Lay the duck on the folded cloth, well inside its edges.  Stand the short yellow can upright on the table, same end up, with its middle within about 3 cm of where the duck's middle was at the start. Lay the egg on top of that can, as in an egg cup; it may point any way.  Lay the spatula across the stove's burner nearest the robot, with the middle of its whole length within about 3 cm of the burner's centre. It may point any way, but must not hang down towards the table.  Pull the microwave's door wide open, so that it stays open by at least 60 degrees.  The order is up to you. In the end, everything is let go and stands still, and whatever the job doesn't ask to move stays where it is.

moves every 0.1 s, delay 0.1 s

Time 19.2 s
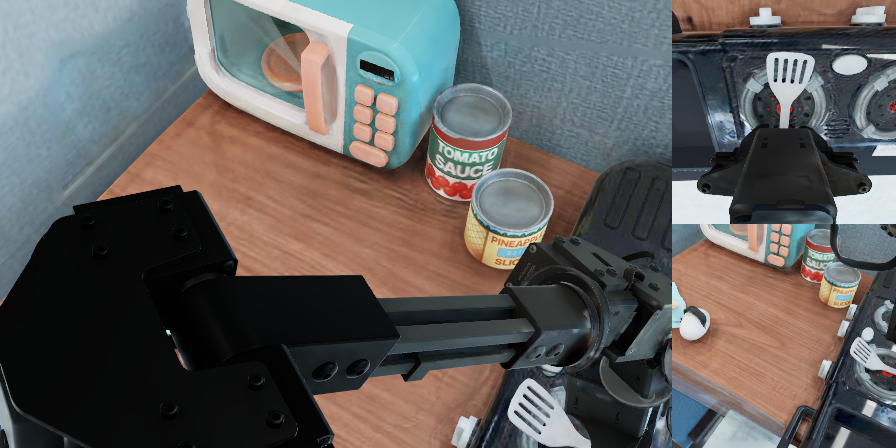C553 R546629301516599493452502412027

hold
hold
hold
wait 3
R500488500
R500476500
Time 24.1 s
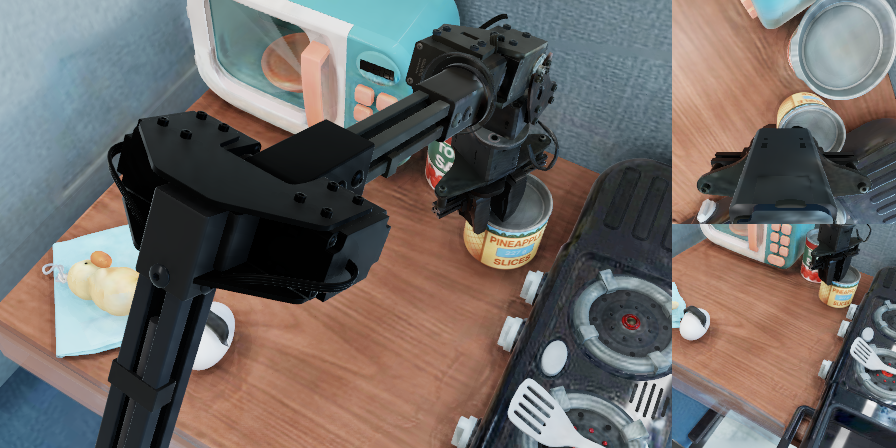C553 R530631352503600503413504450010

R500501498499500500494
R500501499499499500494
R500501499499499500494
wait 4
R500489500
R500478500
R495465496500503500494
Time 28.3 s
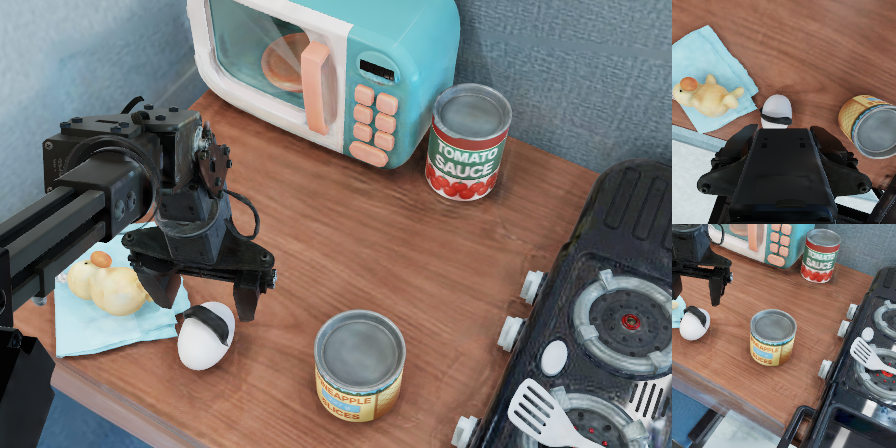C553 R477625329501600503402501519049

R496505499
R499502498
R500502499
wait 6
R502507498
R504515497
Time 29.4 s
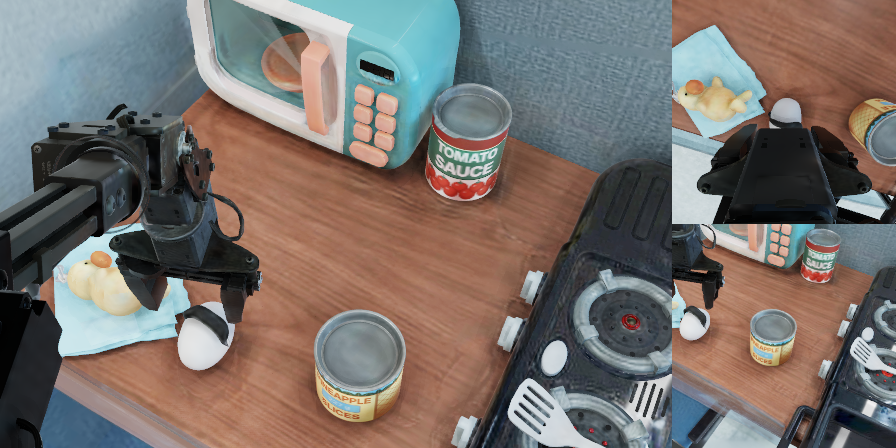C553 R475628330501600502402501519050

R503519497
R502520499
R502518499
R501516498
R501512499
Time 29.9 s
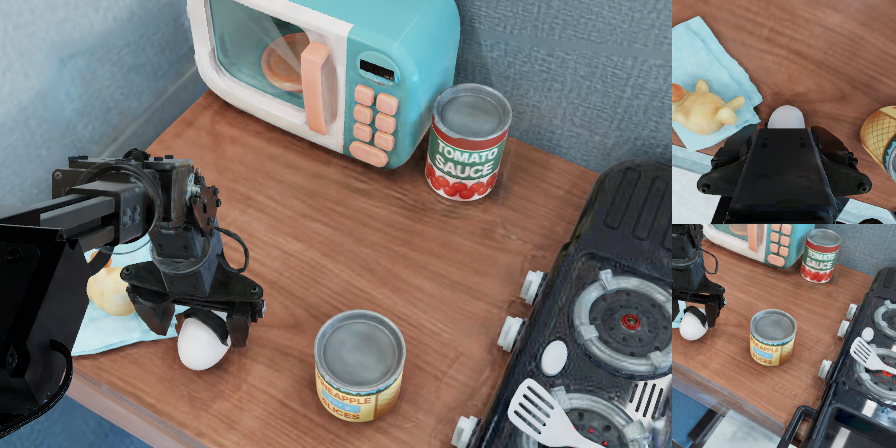C553 R475637329501600502402501518050

R501509499
R501504500
hold
hold
hold
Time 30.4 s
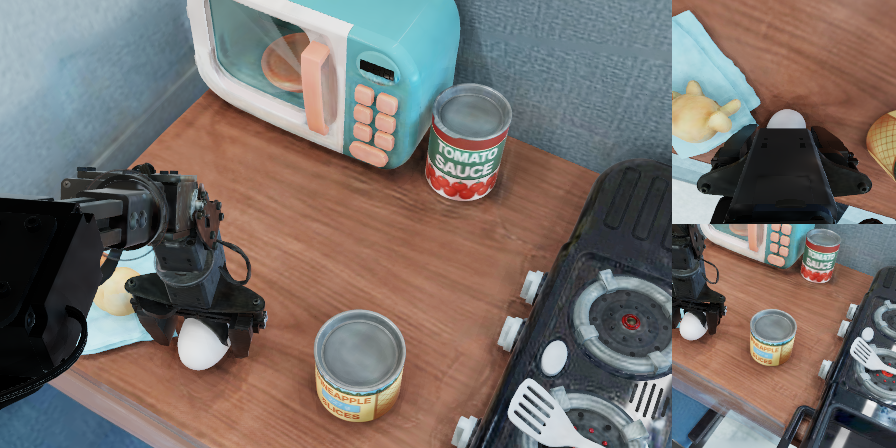C553 R475640329501600502402501518050

R501500500501500500460
R501500500500500500460
R501500500500500500462
R501500500500500500463
R501500500500500500463
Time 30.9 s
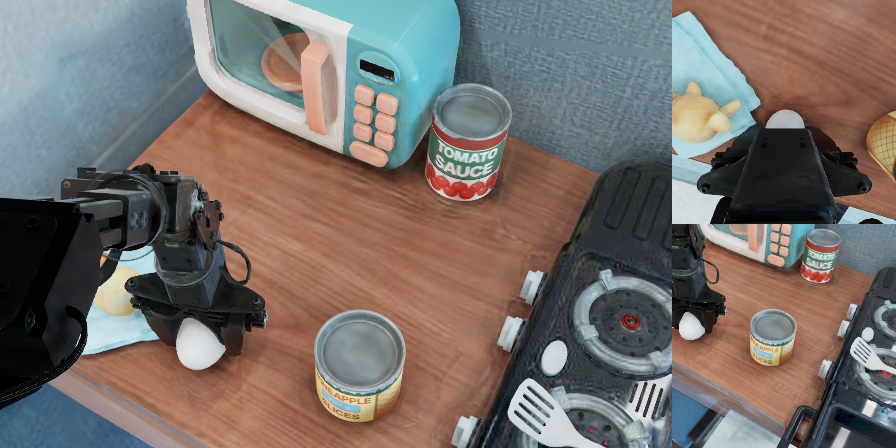C553 R475640329501600502402501518038

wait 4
R500490500
R500479500
R509469497
R518462497
R533464496
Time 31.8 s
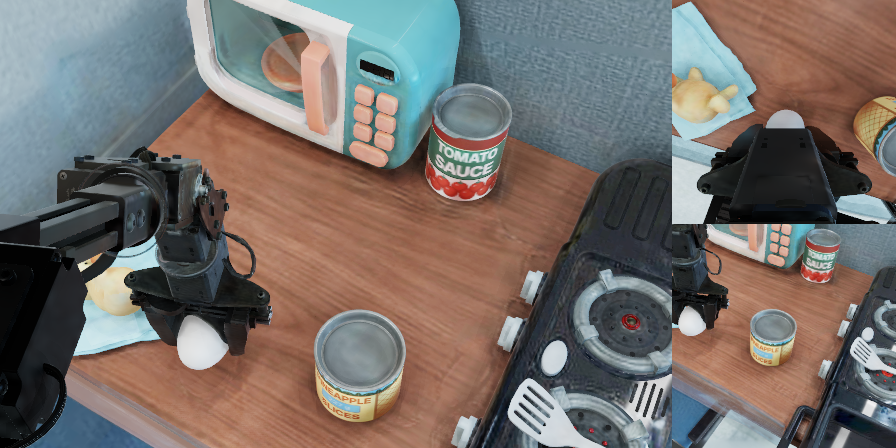C553 R477633327501600498402501518038

R544468493
R550475491502503500490
R551481490
R539495492
R526506495
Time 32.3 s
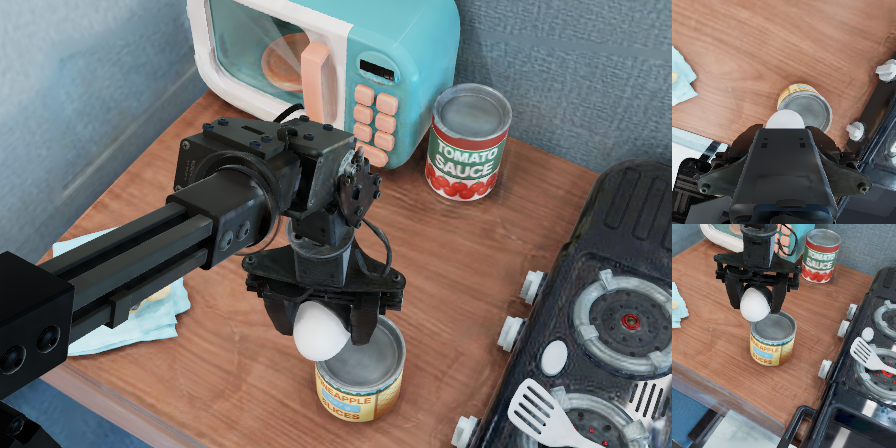C553 R500621321502600500402502518038

R512505499
R504501501
R500498503
R500498503
R500498503
R500498503
R500499503
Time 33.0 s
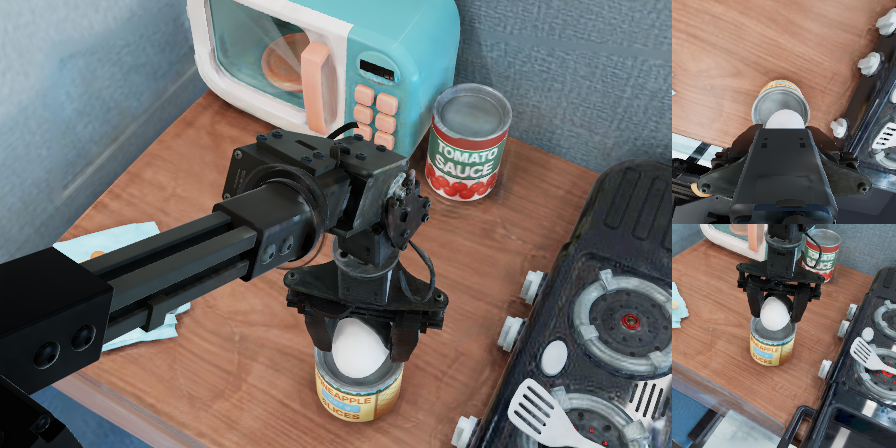C553 R504622319502600499402502519038

R500499502
hold
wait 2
R499508500
R498516500
R497517498
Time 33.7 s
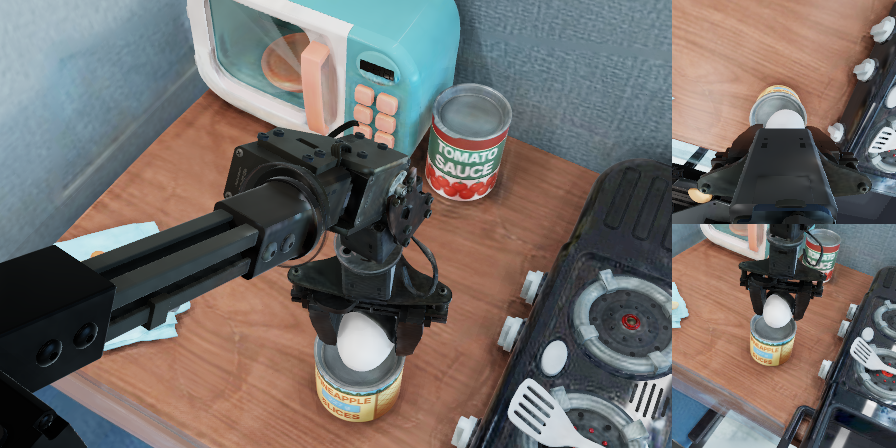C553 R505623320503600502402503519038

R497515497
R498509498499500501514
R497505498499500501513
R497502498499500501511
R498502498
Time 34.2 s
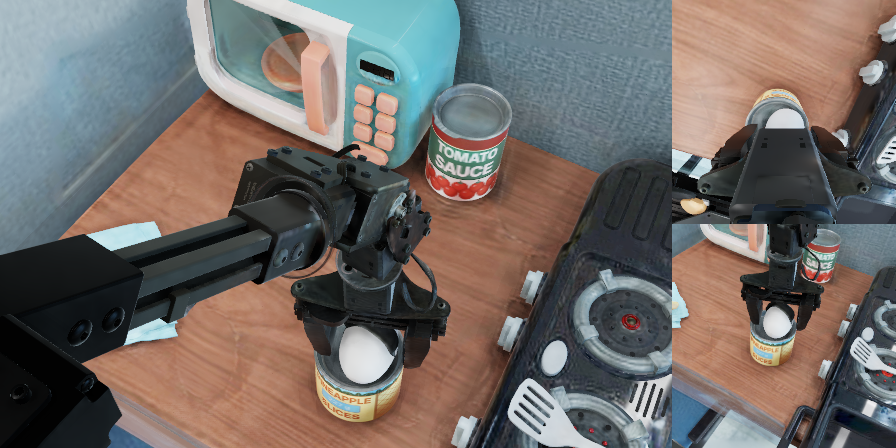C553 R506627320503600502402503518049

R498503498
R498502498
R498502498
R499501498
hold
hold
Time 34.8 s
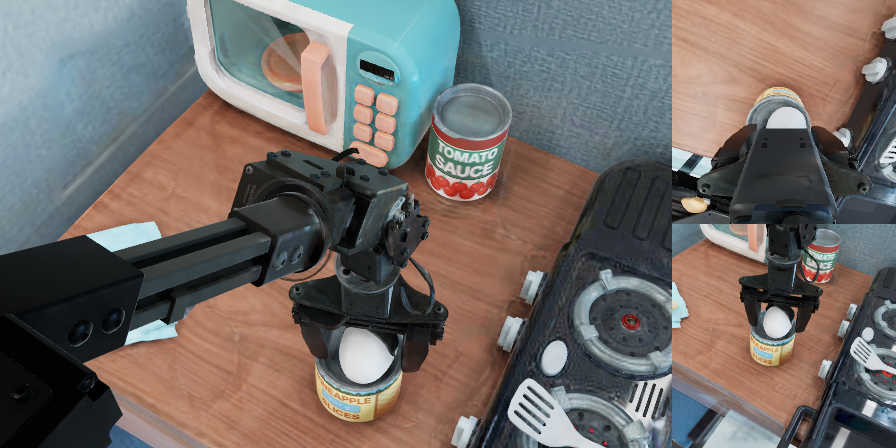C553 R505628320503600501402502519050

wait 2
R500488500
R500475500
R497465510503502498500
R496456524509504495500
R489474544516508492500
R484493560521511490500
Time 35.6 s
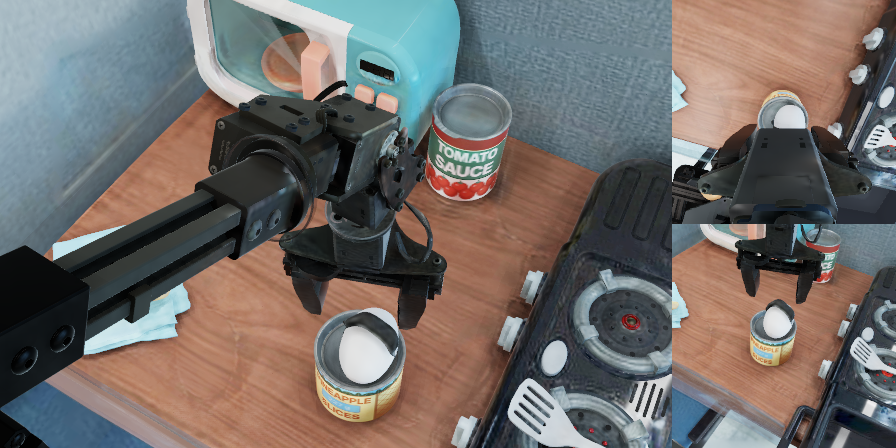C553 R504616325506600507403504524050

R480502565522509490493
R481505564521509490493
R481505564522509492493
R480505564523508493500
R483506553519506494500
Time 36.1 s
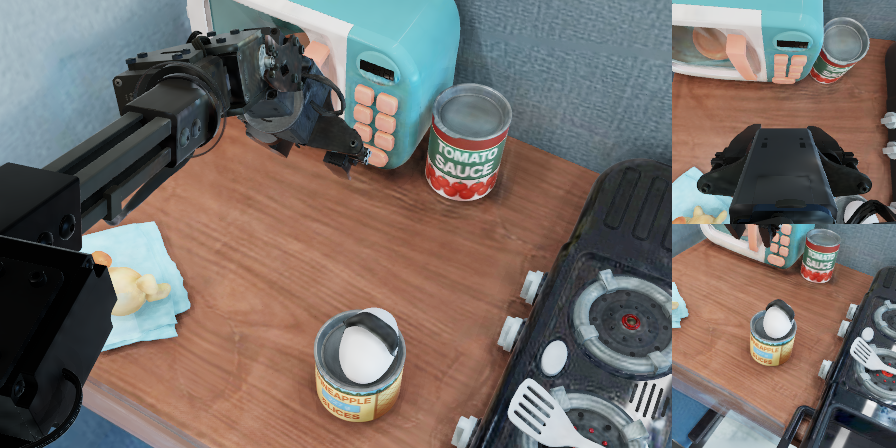C553 R496616358527586543412504547041

R484505543515504496500
R491502524508502498500
R496499508
R500497503
R500496503
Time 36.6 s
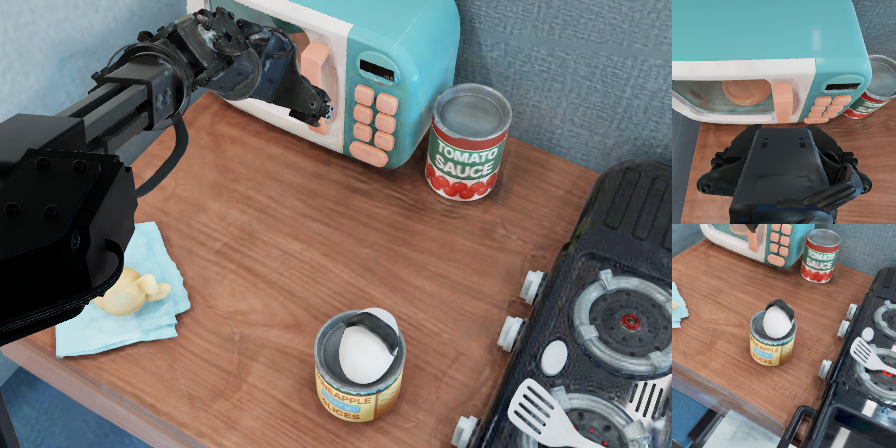C553 R492618372534577554415501552041

R500496503
R500497502
R500497502
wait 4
R505505503
R510510506
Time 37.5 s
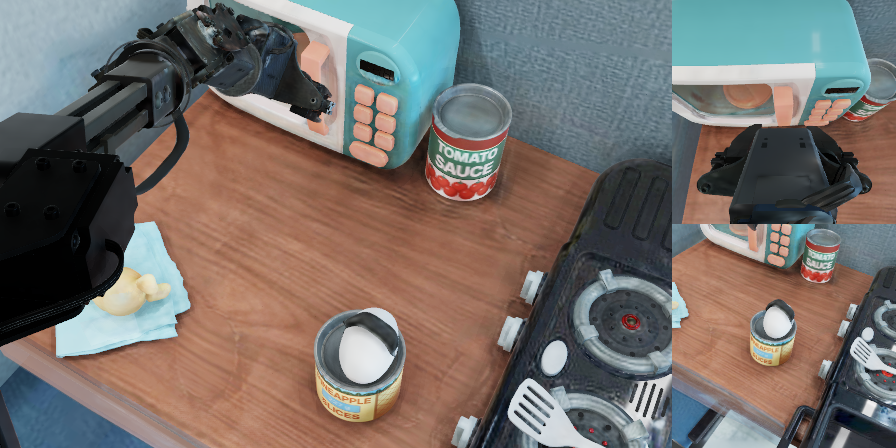C553 R492617373534576556415500552041

R510513506
R508513506
R507510505
R506508504
R504505502
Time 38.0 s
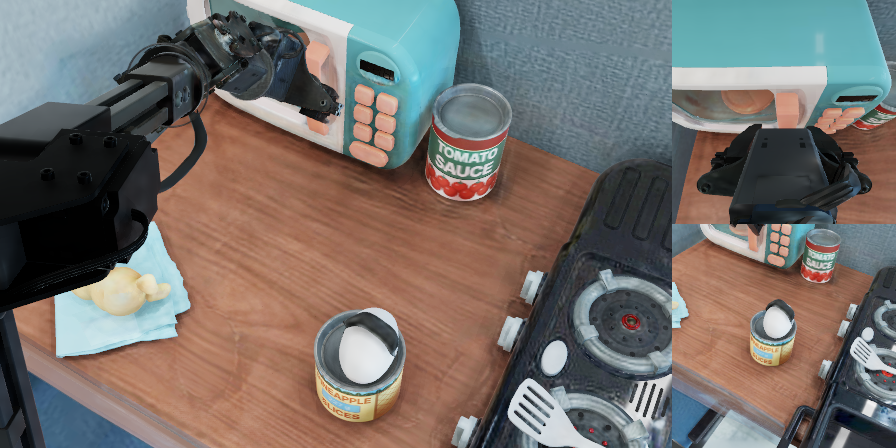C553 R493622376533576556414500551041

R503503500
R503501499
R503501499
R503501499
R503501499
R503501499
hold
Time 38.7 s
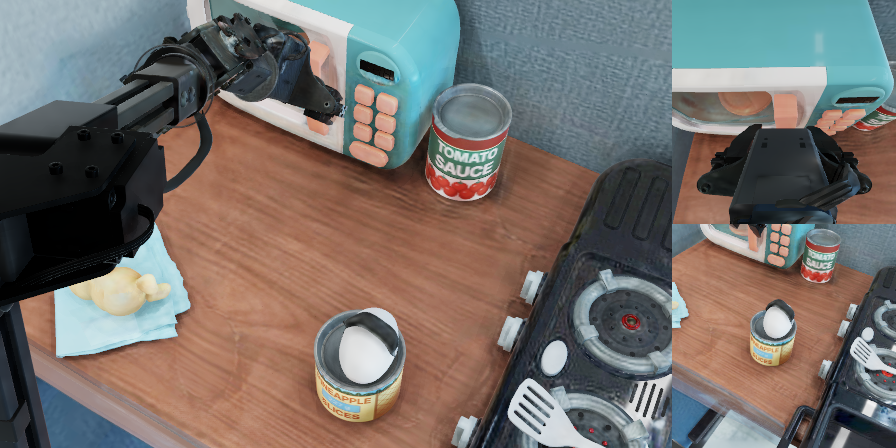C553 R494622377534576556414500551041

hold
hold
hold
R499500500500499500460
R500500500500499500460
R501501499499500500475
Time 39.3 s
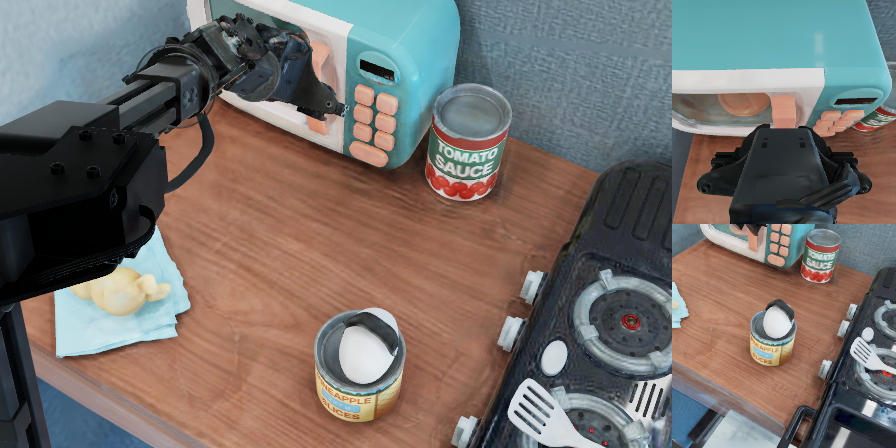C553 R494622377534576556414500551021

R500501500500500500483
R500500499500500500483
R500500499500500500483
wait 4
R496499495500505500490
R490499490500510500490
R484498485500516500490
R480499481499520501490
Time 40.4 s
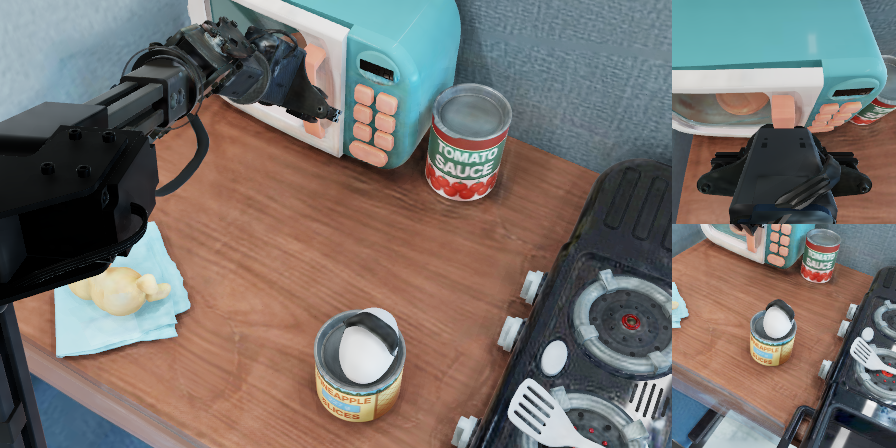C553 R493622375539575553419500558018

R475500481499523501490
R471501481500525500490
R467502483500527500490
R464503485500527500490
R463501490501528501490
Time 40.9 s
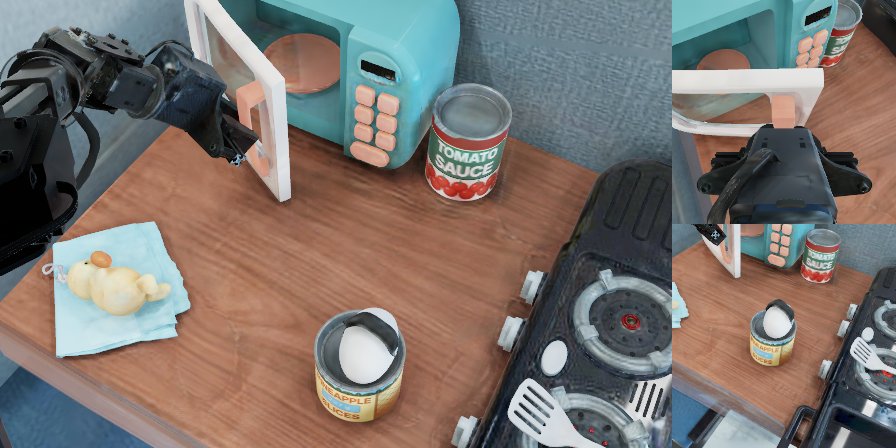C553 R480622366558576531452501588018

R462500493501528501490
R463501498501528501490
R463501501502527501490
R467501504502524501490
R470501506502522501490
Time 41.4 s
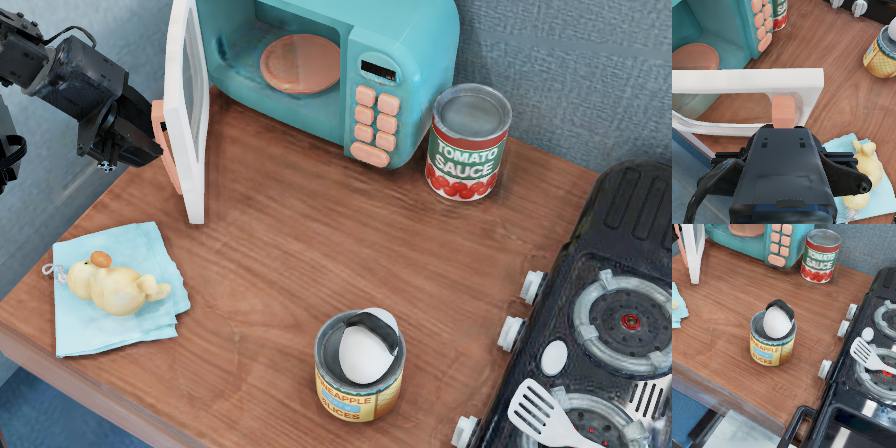C553 R463622364565576500499501600018

R476501506502518501490
R480501506502515501490
R488501503501509500490
R494501501502503500490
R497500500
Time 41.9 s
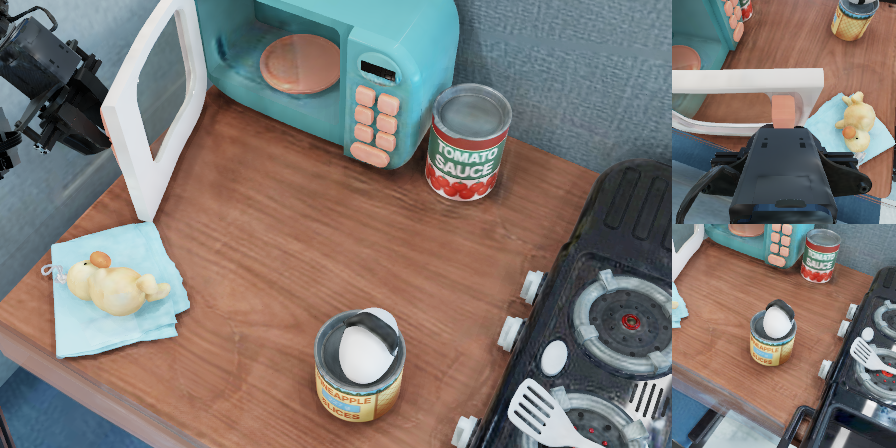C553 R455622366563576484524501597018

R497500500
R497500500
R497500500
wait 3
R500500500500501501519
R499500500500500501519
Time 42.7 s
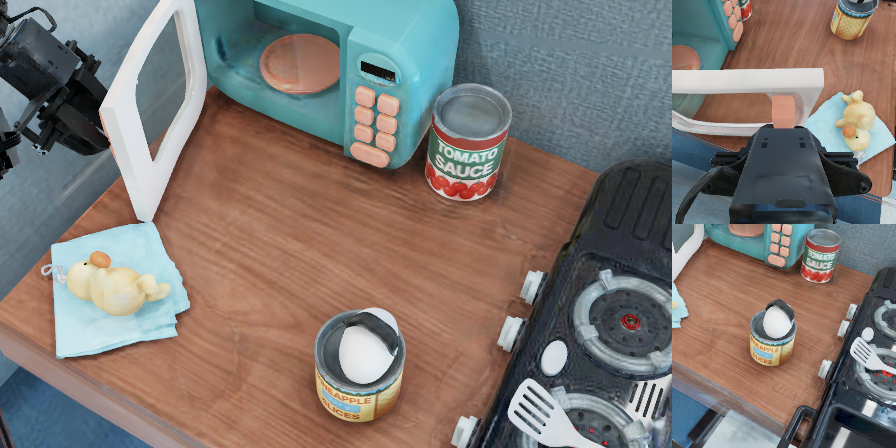C553 R454623366563576484525499597019

R499499500499499500514
hold
hold
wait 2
R495495501
R489490503
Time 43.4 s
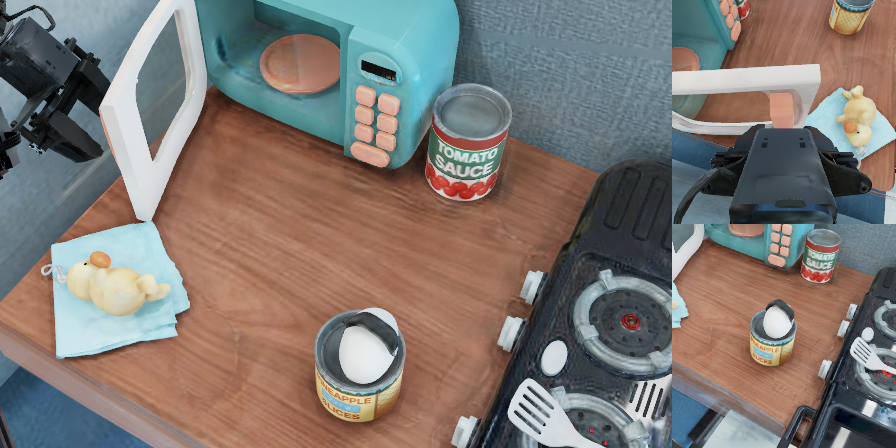C553 R454622366562577485527498596035

R486484503501500504500
R483480503502499508500
R484476502502499511500
R487475502503500513500
R494484501502500508500
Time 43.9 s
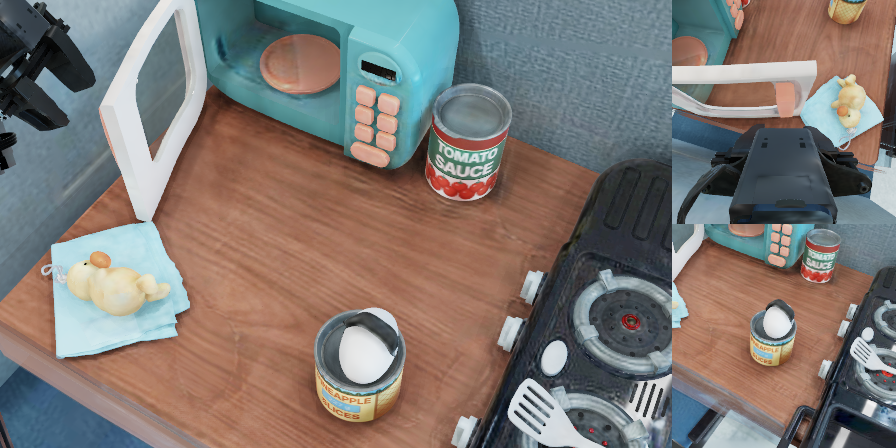C553 R447615368553584486527499596035

R499493500
R500498499
hold
hold
hold
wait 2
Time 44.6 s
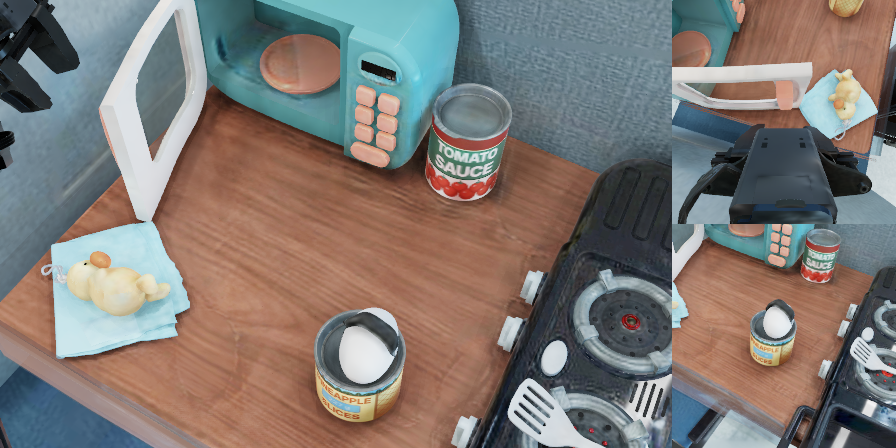C553 R446611368549586488526498597035

hold
hold
hold
hold
hold
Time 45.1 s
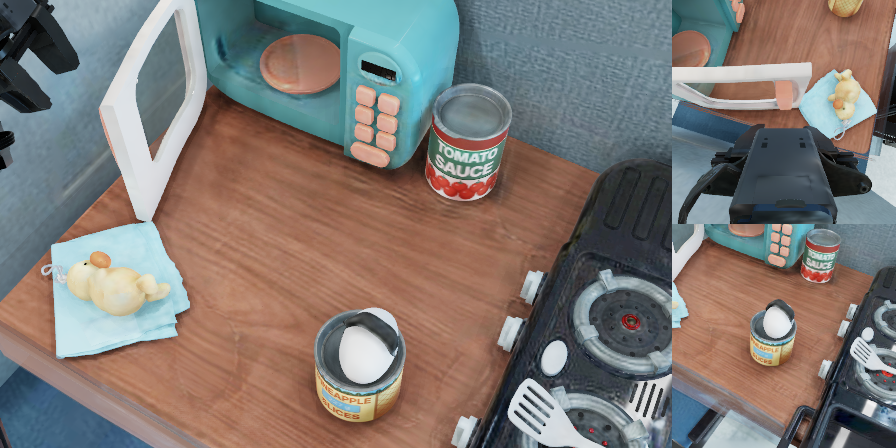C553 R446611368549586488526499597035

hold
hold
hold
hold
hold
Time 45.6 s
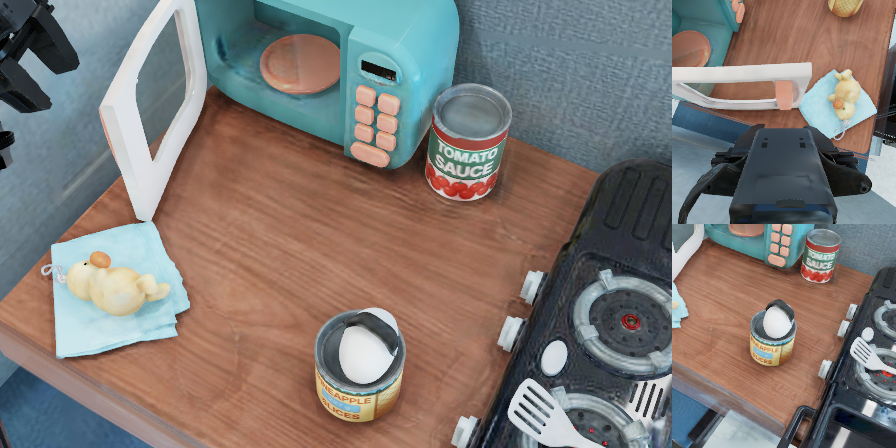C553 R446611368549586488526499597035

done
